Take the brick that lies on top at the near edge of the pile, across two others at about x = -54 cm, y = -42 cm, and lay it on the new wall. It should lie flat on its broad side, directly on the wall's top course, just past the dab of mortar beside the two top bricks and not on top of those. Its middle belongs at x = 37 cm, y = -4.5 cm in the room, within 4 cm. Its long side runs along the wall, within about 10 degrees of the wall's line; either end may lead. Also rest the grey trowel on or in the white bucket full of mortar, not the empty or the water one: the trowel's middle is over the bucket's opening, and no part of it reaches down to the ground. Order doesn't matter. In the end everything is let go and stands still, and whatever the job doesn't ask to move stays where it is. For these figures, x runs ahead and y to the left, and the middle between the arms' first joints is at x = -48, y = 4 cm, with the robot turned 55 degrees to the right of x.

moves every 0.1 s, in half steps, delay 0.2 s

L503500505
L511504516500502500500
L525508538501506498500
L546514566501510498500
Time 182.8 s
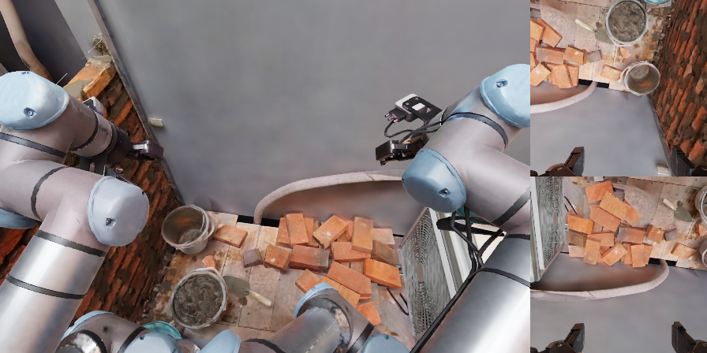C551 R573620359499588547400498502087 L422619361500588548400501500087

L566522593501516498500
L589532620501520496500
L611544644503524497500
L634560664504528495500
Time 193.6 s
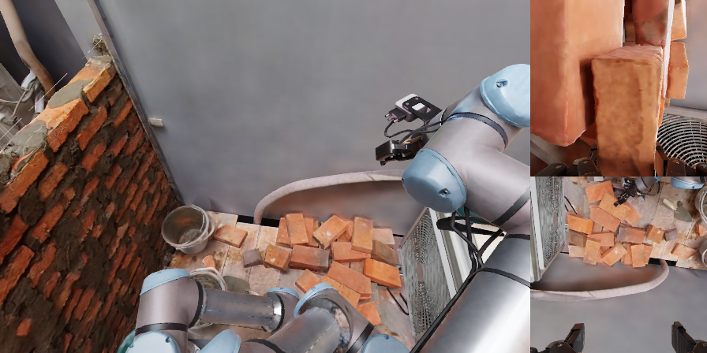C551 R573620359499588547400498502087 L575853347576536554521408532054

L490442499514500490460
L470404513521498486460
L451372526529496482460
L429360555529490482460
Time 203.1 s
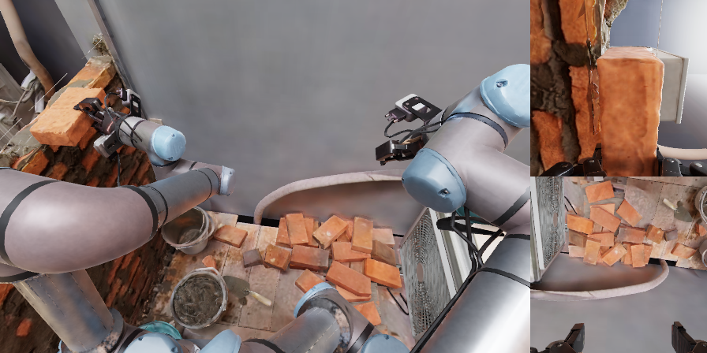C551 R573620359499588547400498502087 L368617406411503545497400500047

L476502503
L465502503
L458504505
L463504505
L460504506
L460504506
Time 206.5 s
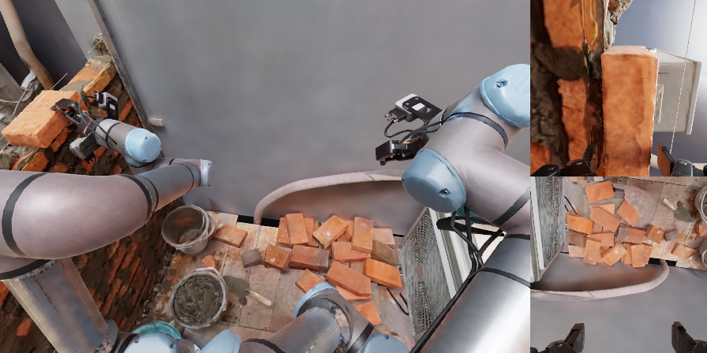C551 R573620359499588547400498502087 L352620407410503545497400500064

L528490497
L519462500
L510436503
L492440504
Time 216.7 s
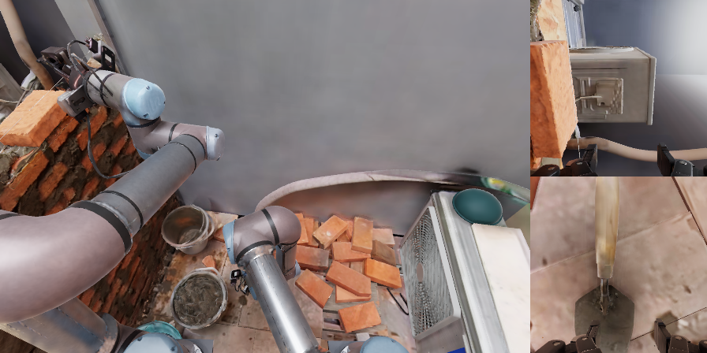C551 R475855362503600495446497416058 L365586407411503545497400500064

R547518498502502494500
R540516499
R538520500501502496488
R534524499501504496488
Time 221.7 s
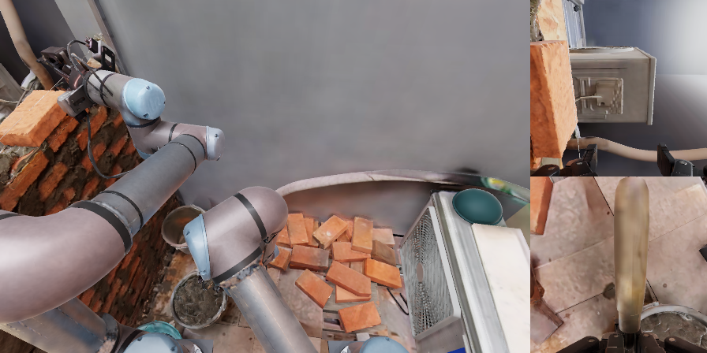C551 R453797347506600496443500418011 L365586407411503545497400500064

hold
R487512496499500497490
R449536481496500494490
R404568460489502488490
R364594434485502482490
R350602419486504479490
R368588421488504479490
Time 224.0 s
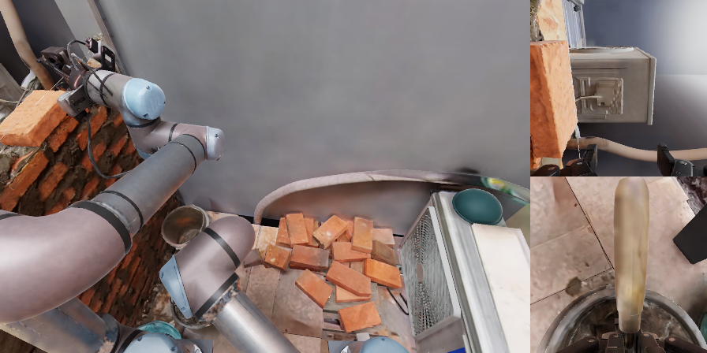C551 R429813334517598488442500419011 L365586407411503545497400500064

R501546496
R501536496
R501538496
R501538496
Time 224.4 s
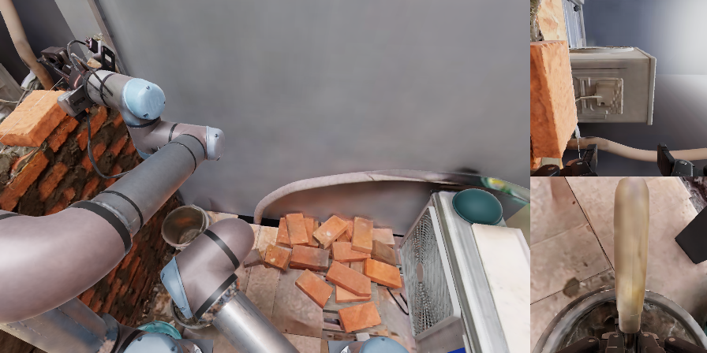C551 R430818334517598488442500419011 L365586407411503545497400500064

R501542498
R499546497
R499548497
R499538497
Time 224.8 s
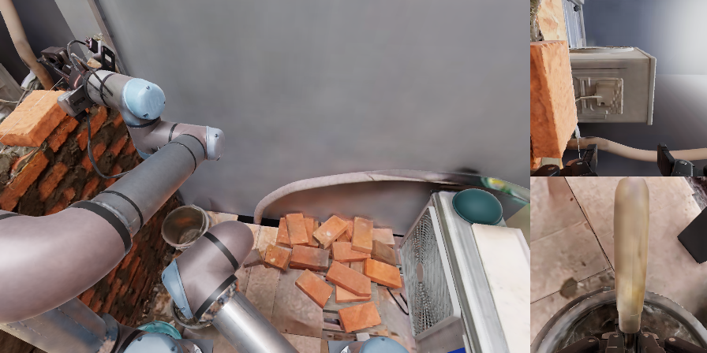C551 R430823333517598488442500419011 L365586407411503545497400500064

R498538499
R498540499
R497542501
R497546501
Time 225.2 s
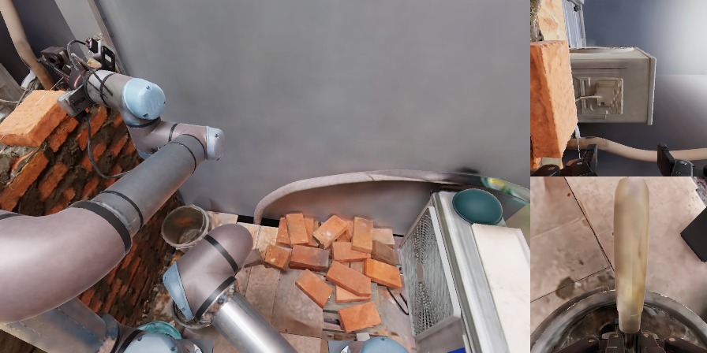C551 R431828333517598488442500419011 L365586407411503545497400500064

R497548501
R497538501
R497530501
R500524500
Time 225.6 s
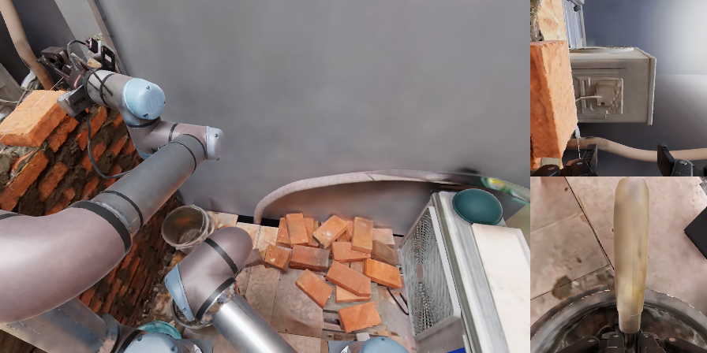C551 R430833333517598488442500419011 L365586407411503545497400500064

R500516500500500500530
R498512499500500500530
R497506501500500500530
R497502501500500500530
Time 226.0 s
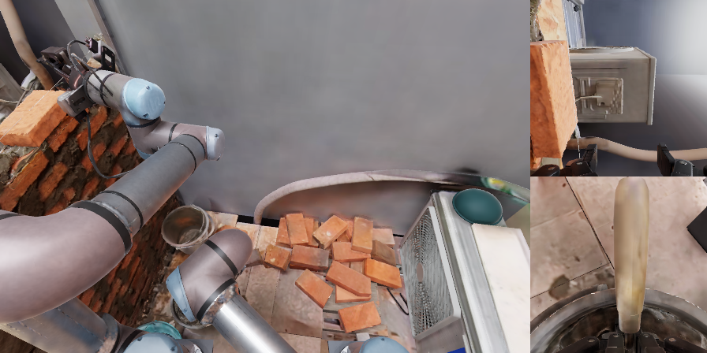C551 R431836333517598488442500419011 L365586407411503545497400500064

R497480501500500500518
R500460500
R500418500
R497380501
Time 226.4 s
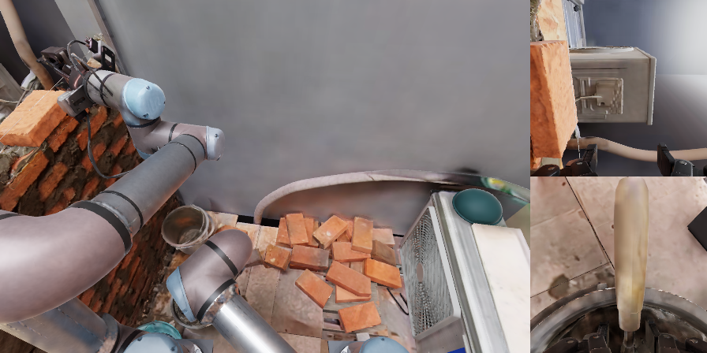C551 R431836333517598488442500419040 L365586407411503545497400500064

R504350512
R512332521
R520338530
R525348538
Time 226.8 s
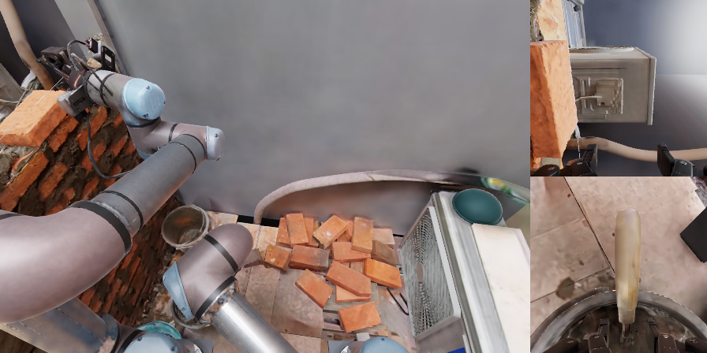C551 R431824333517598488442500419040 L365586407411503545497400500064

R520390530
R514426521
R508458513
R504478508
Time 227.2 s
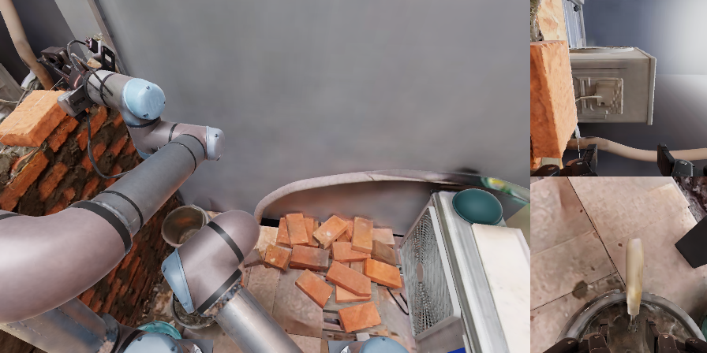C551 R433807337517598488442500419040 L365586407411503545497400500064

R503488505
R501492504
R499496504
R499498502
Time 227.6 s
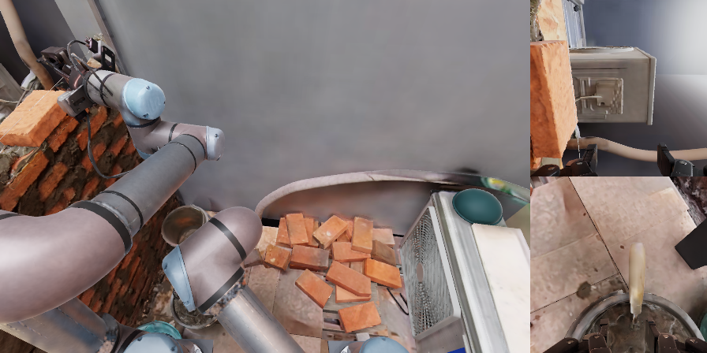C551 R434803338517598488442500419040 L365586407411503545497400500064

hold
hold
hold
hold
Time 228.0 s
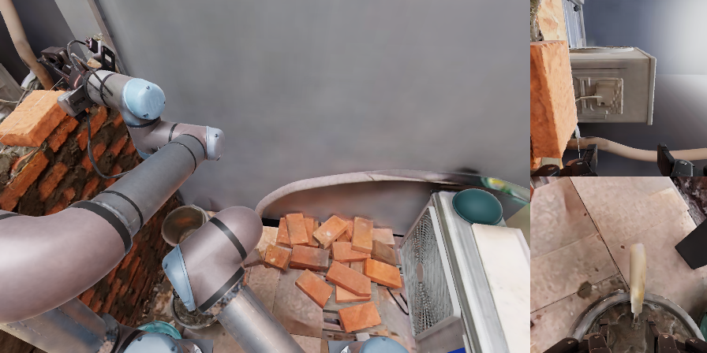C551 R434803338517598488442500419040 L365586407411503545497400500064

hold
hold
hold
hold
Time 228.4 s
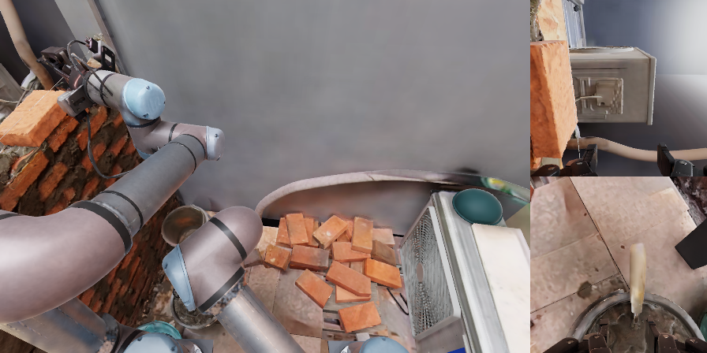C551 R434803338517598488442500419040 L365586407411503545497400500064

hold
hold
hold
hold
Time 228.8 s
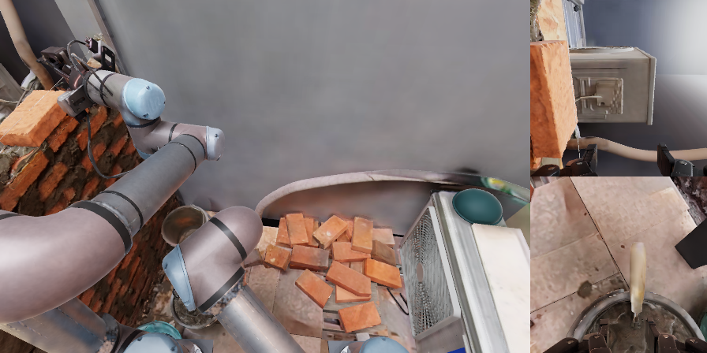C551 R434803338517598488442500419040 L365586407411503545497400500064

hold
hold
hold
hold
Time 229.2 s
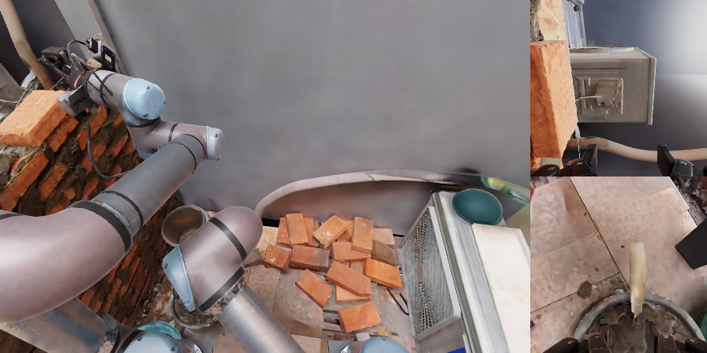C551 R434803338517598488442500419040 L365586407411503545497400500064

done
